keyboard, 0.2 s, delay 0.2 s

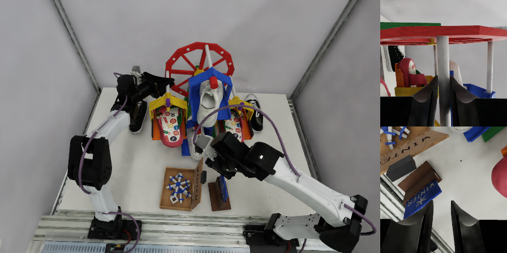R 135 706 311, -29 86 41, 50 -23 83, 24. L -66 613 645, 70 0 71, 2 -100 -3, 14. Camera 931, 2 82 57, 100 -3 0

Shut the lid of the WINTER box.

R> a3 f21 s15 k3 q8 L> x14
